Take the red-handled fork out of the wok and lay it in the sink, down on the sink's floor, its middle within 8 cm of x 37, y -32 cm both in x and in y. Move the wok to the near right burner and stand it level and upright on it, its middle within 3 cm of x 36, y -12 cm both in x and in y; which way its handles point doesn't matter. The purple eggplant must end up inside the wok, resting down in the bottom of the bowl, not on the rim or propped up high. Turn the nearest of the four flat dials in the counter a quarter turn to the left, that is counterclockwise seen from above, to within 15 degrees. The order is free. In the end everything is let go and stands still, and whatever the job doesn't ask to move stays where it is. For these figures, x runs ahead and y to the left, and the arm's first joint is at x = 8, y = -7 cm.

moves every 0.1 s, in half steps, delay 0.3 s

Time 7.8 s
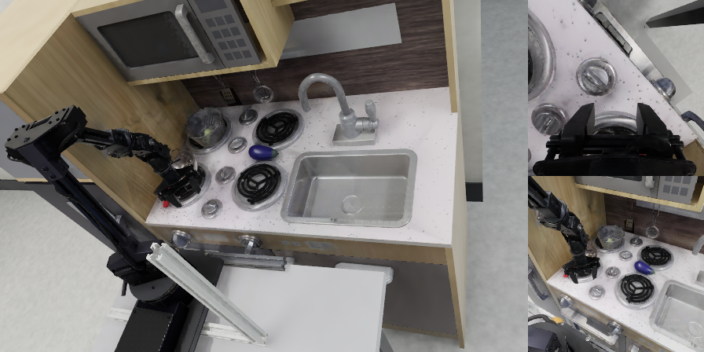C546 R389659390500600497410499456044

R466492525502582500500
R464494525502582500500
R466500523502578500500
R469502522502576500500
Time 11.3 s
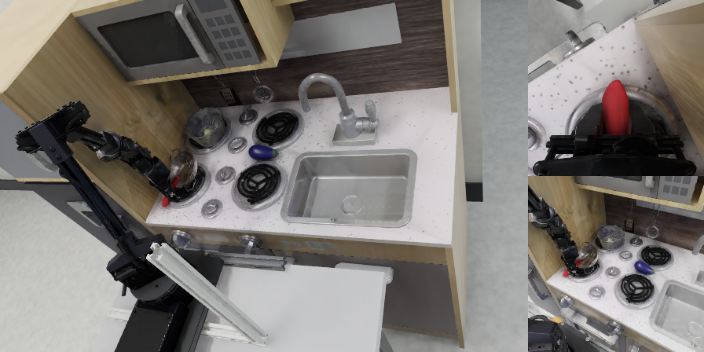C546 R370668402499600501432499574025

R503500497498500500492
hold
hold
hold
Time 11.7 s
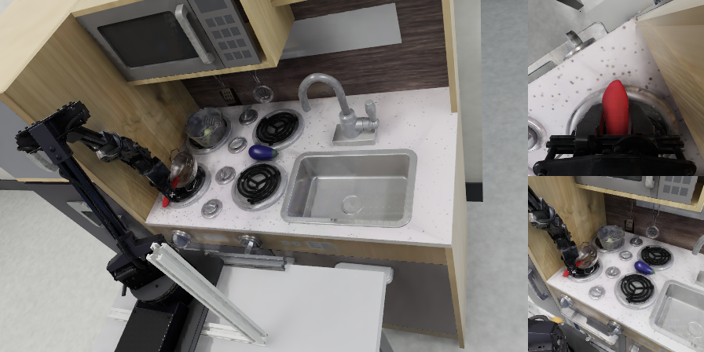C546 R370668402499600501432499574025

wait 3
R502478498
R502456498
R519436496
R531422498
R572446489
R607474480
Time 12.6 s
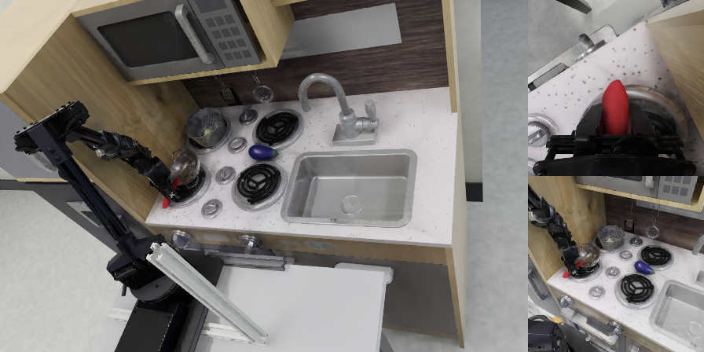C546 R372665400500600497433503575025

R629492472504504501490
R632492475506506501490
R632492477506506499490
R634494476506506499490
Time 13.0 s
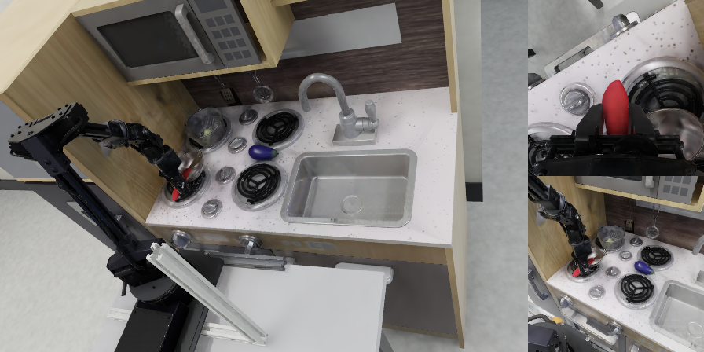C546 R391658394500600495432503573025

R634494476506506499490
R636494474507506497490
R636502476502512502490
R639508483500520508490
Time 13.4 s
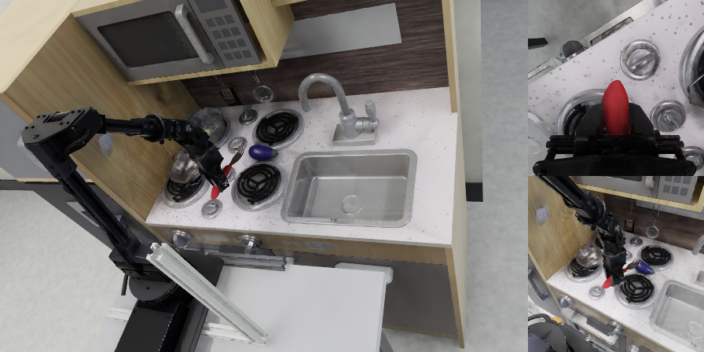C546 R416658388498600496431502573025

R635528482490538527490
R629540483483556543490
R609554489481554543490
R590566493484546537490
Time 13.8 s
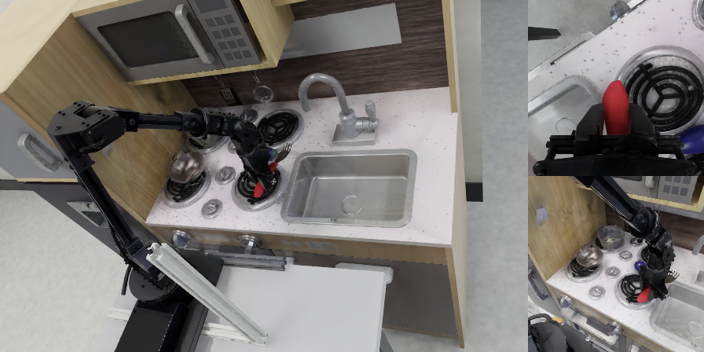C546 R438659384494600495437500578025

R560572498491526521490
R544574503499508506490
R527574508
R520574510
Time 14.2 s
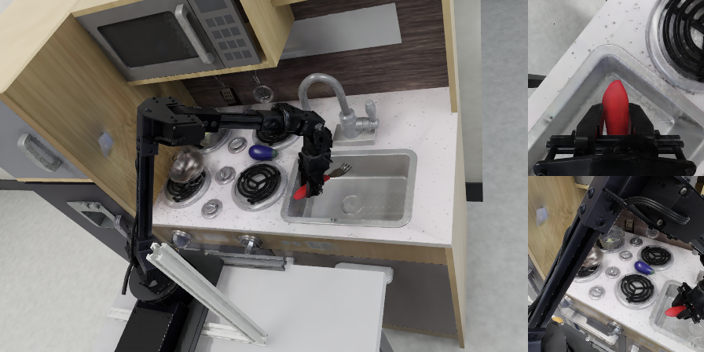C546 R457669380464593489465497594025

R514560509
R514544511
R512520511503500495514
R512506513505500495512
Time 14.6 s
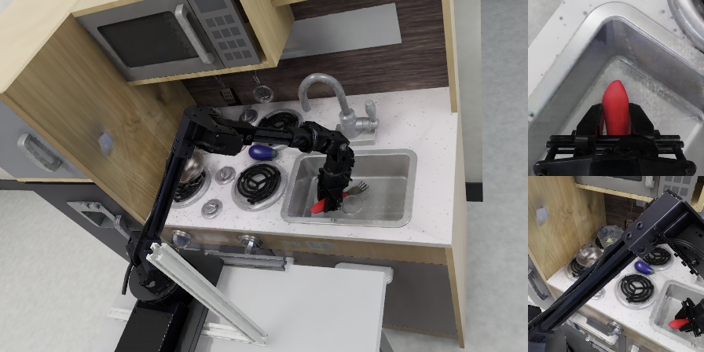C546 R460683380460591488469498595025

R512500513505498495508
R510500510
R510498512503498495500
R510498512
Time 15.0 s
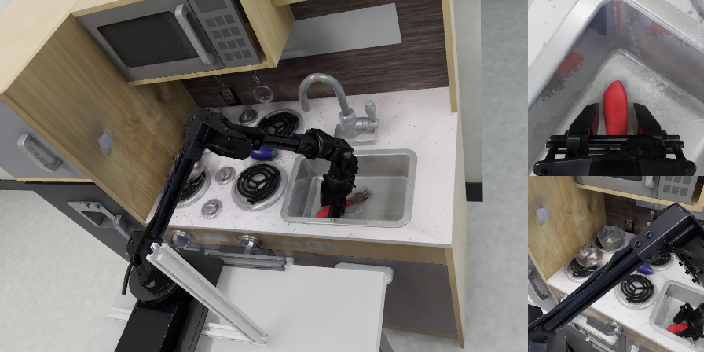C546 R461687380460591489469498595035

R506500509
R503500507
R503500505
hold
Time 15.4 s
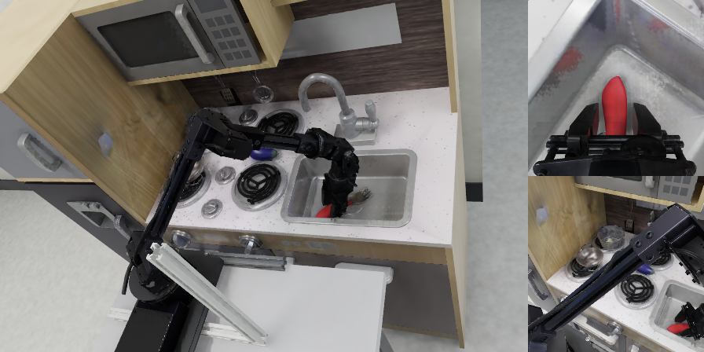C546 R462687381462592490469498595036

hold
hold
hold
R500480500
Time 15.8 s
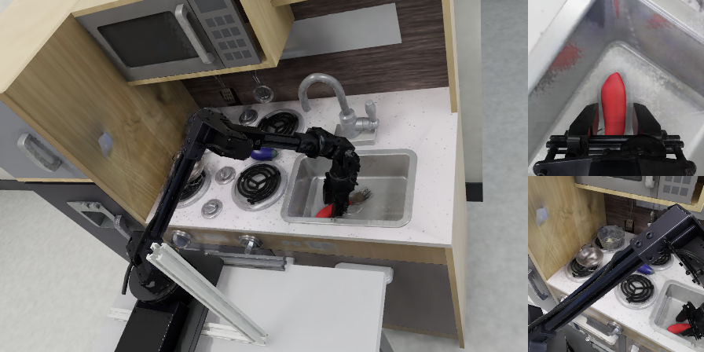C546 R463687381463592490469498595036

R500460500
R496422499
R495388503
R472388525500516492500
R453400545498532481500
R426432568497542477514
R414456586498544471514
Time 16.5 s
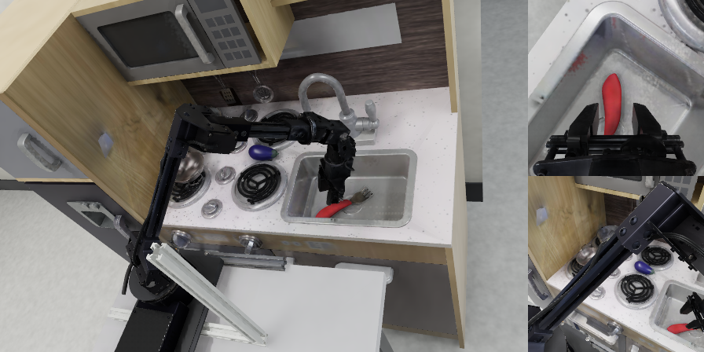C546 R463671382465593493474498596036

R405468588498544471508
R404470586496544471500
R413474580496540471500
R419482573496534472500
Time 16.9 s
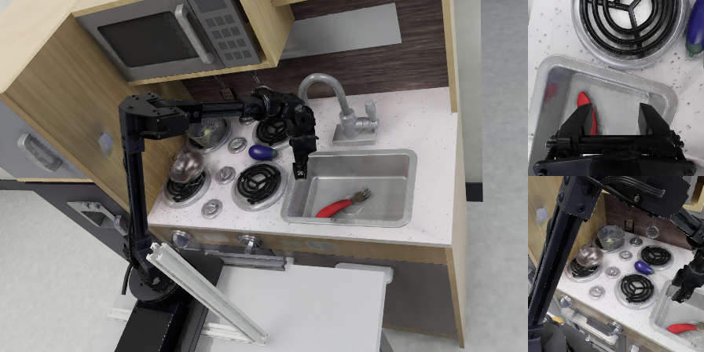C546 R449661398481598500511502599049

R432500559497518483500
R442514549500500492500
R462520535
R477522524
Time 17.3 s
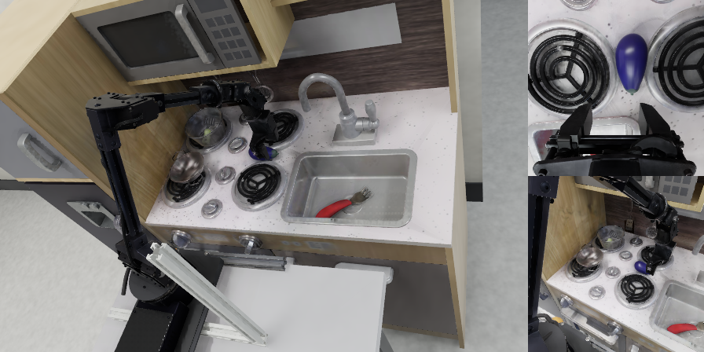C546 R434659412497600500538501593049

R488514510
R495504503
hold
hold
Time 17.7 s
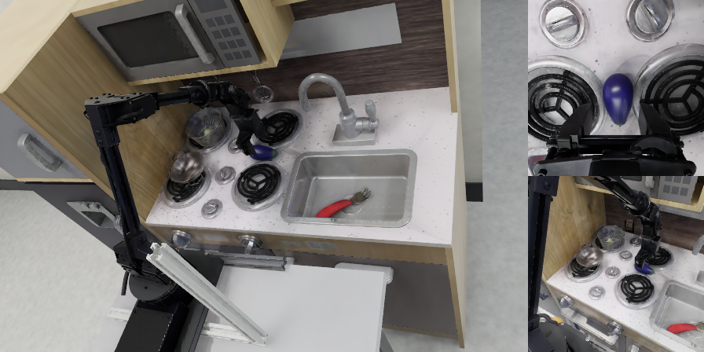C546 R429661417498600501537500593049

R502512502
R502526502
R500536500
R498538498
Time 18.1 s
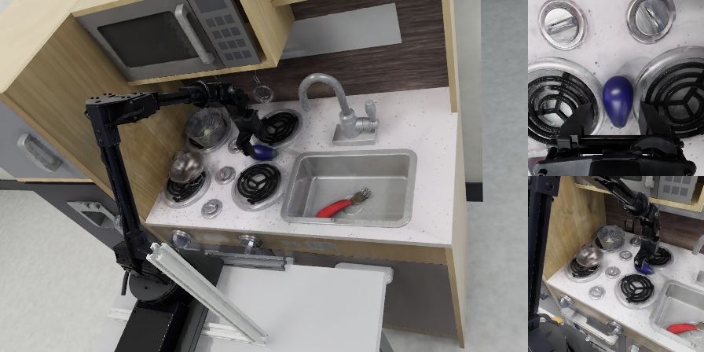C546 R429662417499600501537499593049

R500530500
R498526500
R498516500498502500492
R498506500498502500492
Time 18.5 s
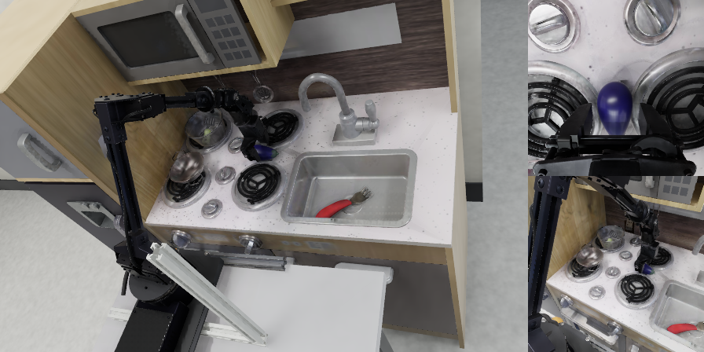C546 R429668418499600501537499593049

R498502498498500500484
R500502498500498500484
R500502498498498500484
R498502498498500500484
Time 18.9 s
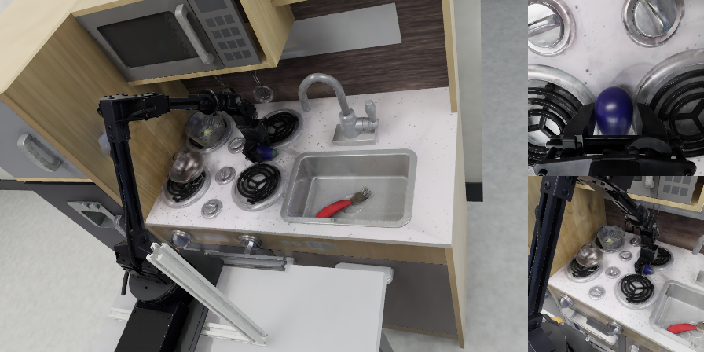C546 R429670418499600501538499593037

R498502498500500500492
R500502498500500500492
R500502500500500500492
hold
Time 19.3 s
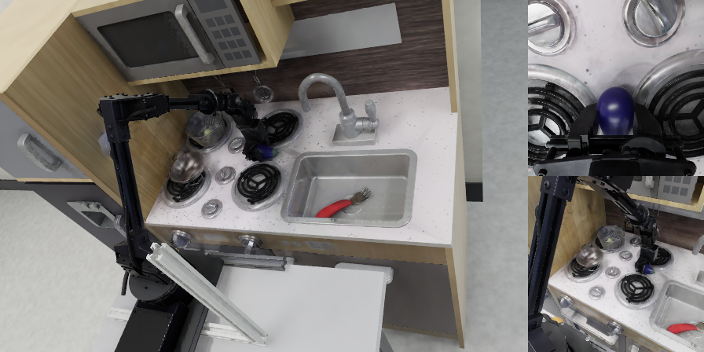C546 R429670418500600501537499593035

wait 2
R498476498
R497450497
R470430496500510500490
R448414495500520500490
R402438491498538500490
R369468490498552500490
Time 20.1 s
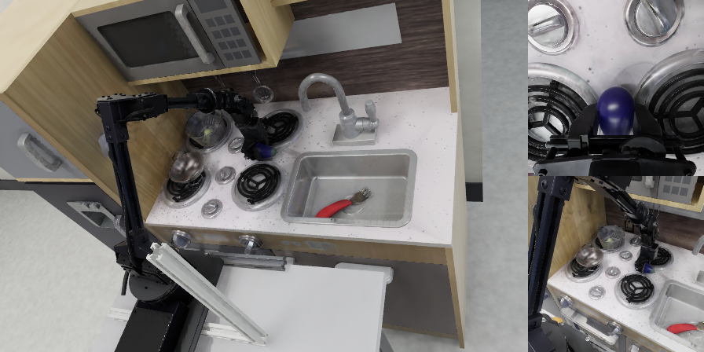C546 R428667418500600501539499592035

R353486487496552501490
R355486489498550502490
R377492490500538500490
R396502490500526500490
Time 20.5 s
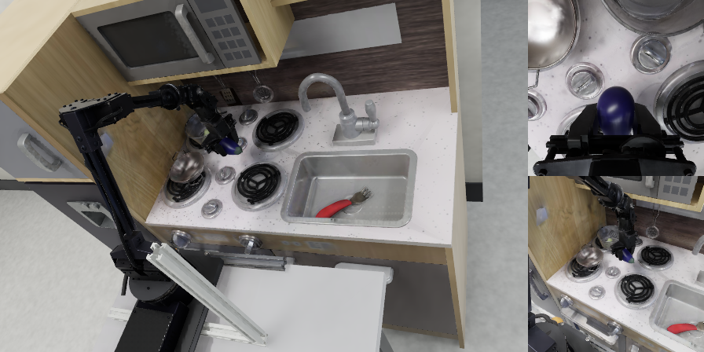C546 R410657417500600500568500573035

R426508490498510502490
R450510493
R475508495
R491502496
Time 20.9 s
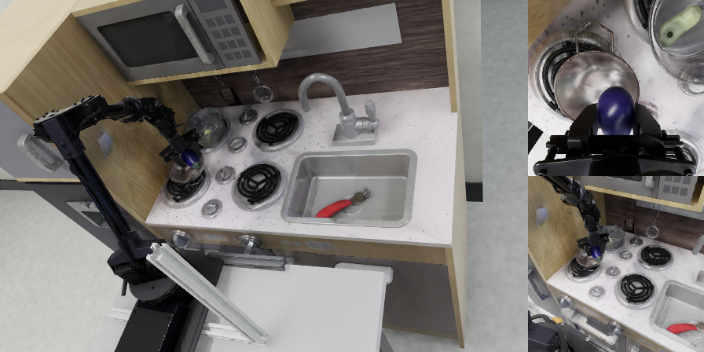C546 R386657416500600499585500553035

hold
hold
hold
R503516497500506500490
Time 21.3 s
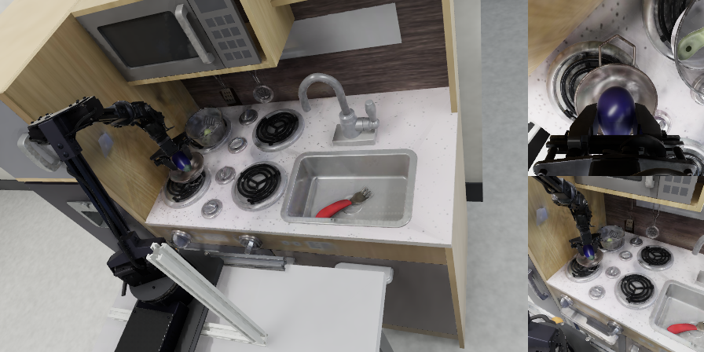C546 R383657416500600500584500554035

R507532495500508502490
R506538493
R503536495
R503520497498502500514
R503510497498502500508
R503502497498500500505
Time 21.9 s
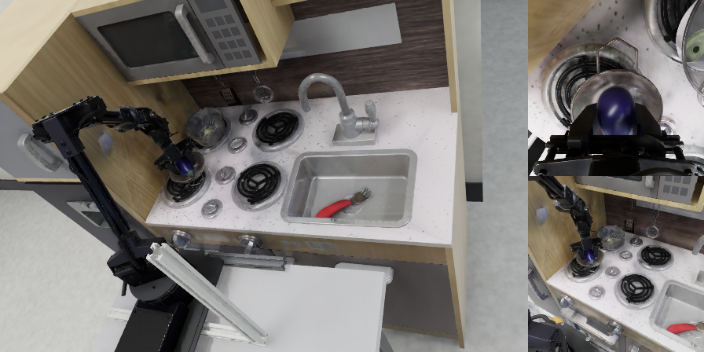C546 R383663416500600501585499552035

hold
hold
hold
hold
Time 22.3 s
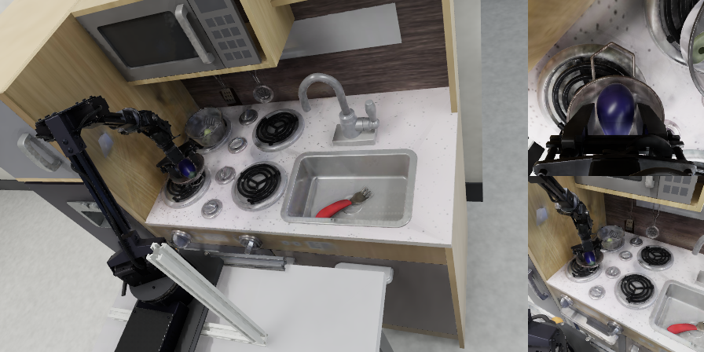C546 R383664416500600501586500552043

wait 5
R500482500
R500462500
R512456480
R526456465
R535472450504500501507
R542488448504500501507
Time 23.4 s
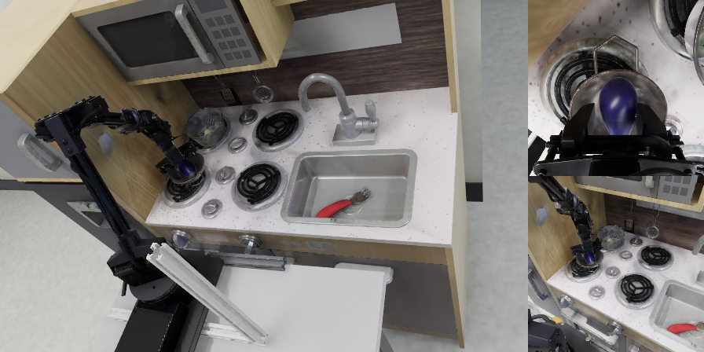C546 R383661414500600498586501552043

R533494462506502501500
R523492476506502501500
R512492492
R504492501
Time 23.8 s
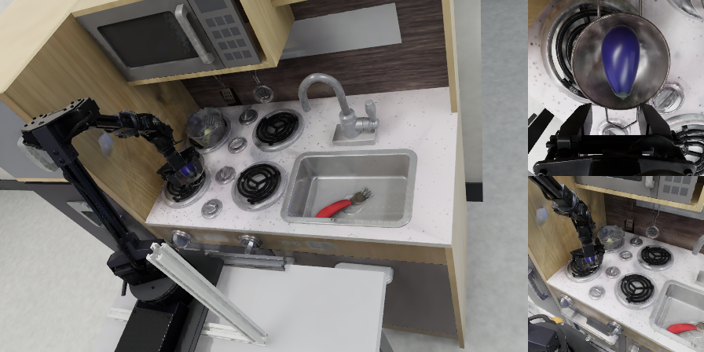C546 R390659403500600497586501552049

R501494504
R501494504
R501494504
R501494506
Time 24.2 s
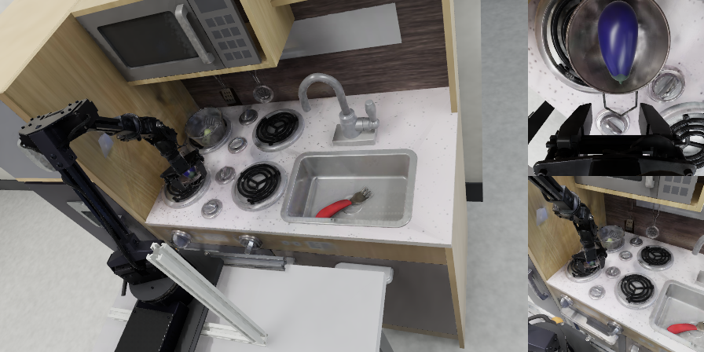C546 R391659401500600497586501552049

R499496504
hold
hold
hold
hold
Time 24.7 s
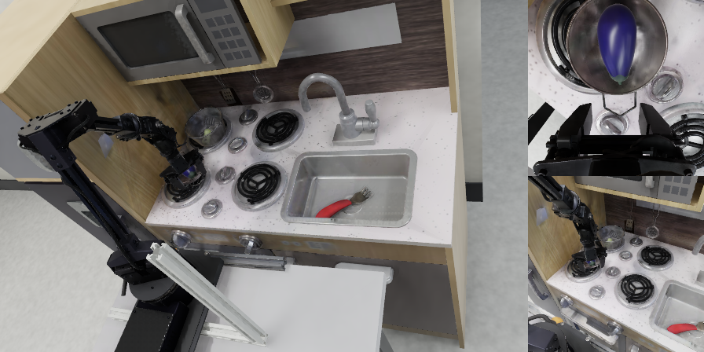C546 R391658402500600499586501552049

R500518500500498500500
R502534500498496498500
R503542497
R501544494
R501528494496498499460
R501514494496498499460
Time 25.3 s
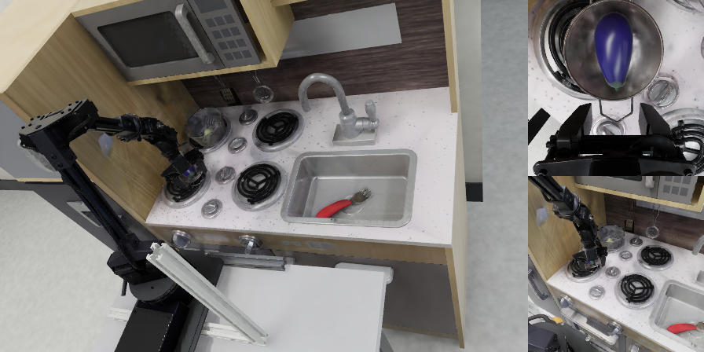C546 R391661404500600502585499552049

R501506496498498500464
R501506496498498500464
R503506497498500500464
R501506496
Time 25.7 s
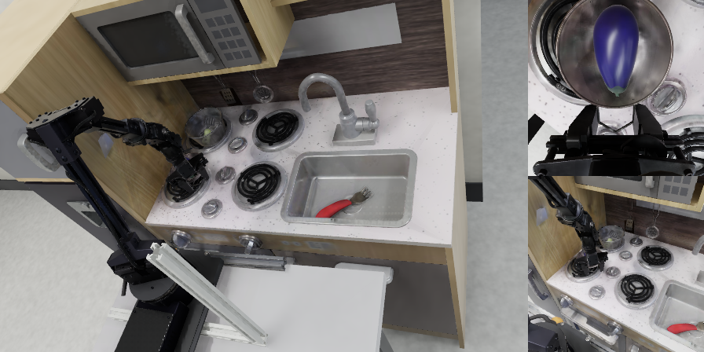C546 R391664403500600502585499553036

R501504496
R500504498
R500504498
R500504498
R502482498
R505462497
R529448488
R553444483
R582458472
R600478462
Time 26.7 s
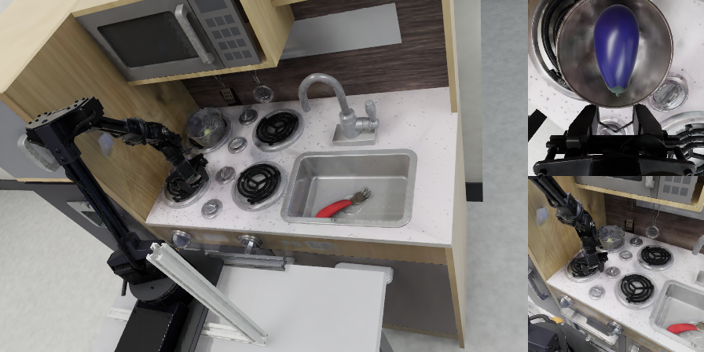C546 R393662401500600498584501554036

R610486456
R611488458502506498490
R605488459504506499490
R603488461504506499490
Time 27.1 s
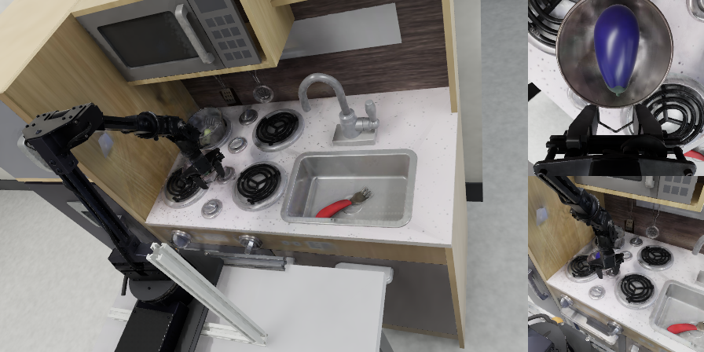C546 R410658394499600498584502555036

R582498469503506497490
R566506479503506497490
R543518491
R531526498
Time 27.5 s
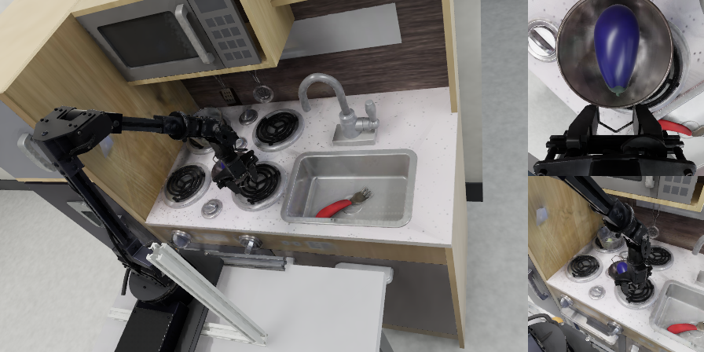C546 R428658386498600499585502553036

R520526504
R515524507
R513510507
R509500508
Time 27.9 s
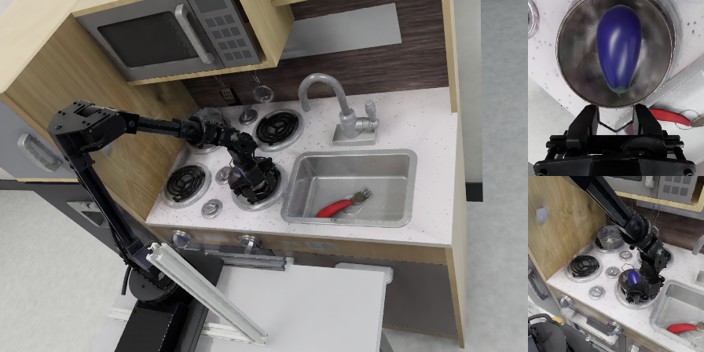C546 R433662384499600499585502552036

R507498506
R505498505
R505498505
R507498506
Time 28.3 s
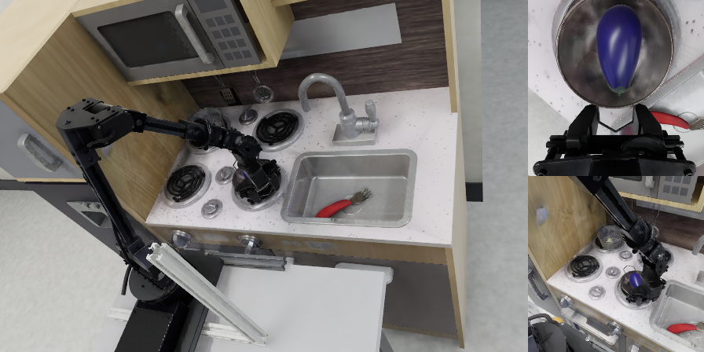C546 R434664384500600500585500553036

R505498505
R503500505
hold
hold
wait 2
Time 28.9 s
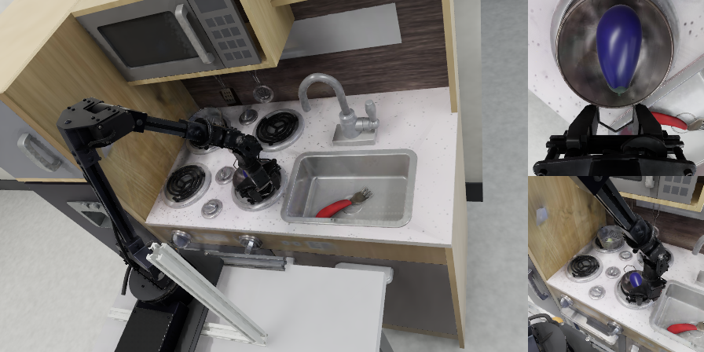C546 R434664385500600500584500554036

R500500500500500500514
R500500500500500500514
R500500500500500500512
R500496500
R502494502
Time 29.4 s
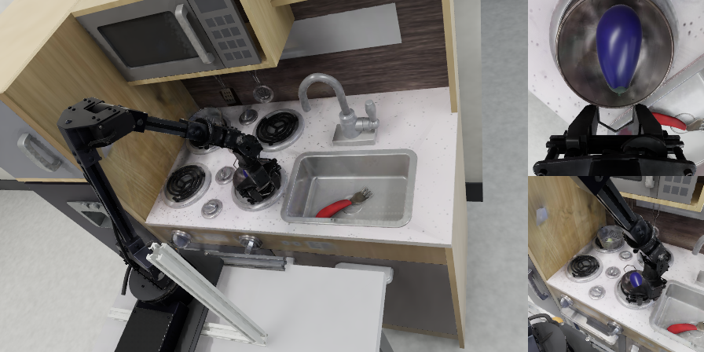C546 R435665385500600500584500554042

R500496500
hold
R500476500
R498454498
R515430487
R533416480
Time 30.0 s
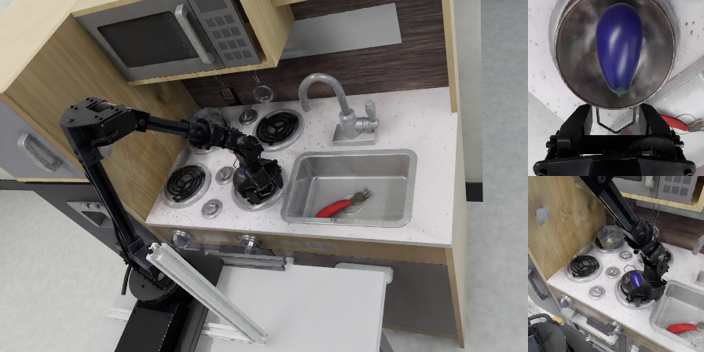C546 R434665384500600500584501554049

R554432469
R563450462
R552470466
R536480475
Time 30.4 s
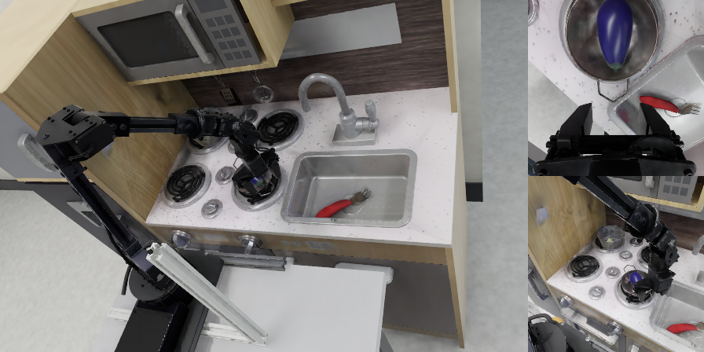C546 R440651382500600500584500554049

R515488487
R504494493
R498496498
R496496499
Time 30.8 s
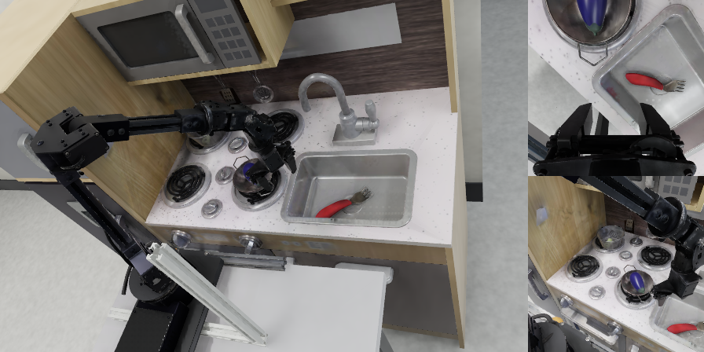C546 R448648377500600501585500553049

R497496497
R497496497
hold
hold
hold
